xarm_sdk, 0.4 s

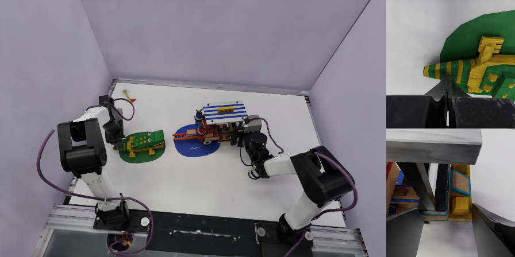R 403 -146 91, 94 23 -26, 23 -97 -1, 63. L 317 397 39, 16 4 -99, 27 -96 0, 0. Camera -135 50 882, 56 2 -83, 7 -100 3
right.set_servo_cartesian([402.5, -146.0, 90.6, -177.0, -74.6, 10.5])
right.set_gripper_position(588)
left.set_servo_cartesian([316.6, 397.3, 38.5, 179.8, -9.6, 15.6])
left.set_gripper_position(0)

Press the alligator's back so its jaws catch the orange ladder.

right.set_servo_cartesian([400.3, -128.6, 91.8, -178.0, -74.6, 12.0])
right.set_gripper_position(208)
left.set_servo_cartesian([314.5, 397.1, 39.5, 180.2, -9.2, 15.5])
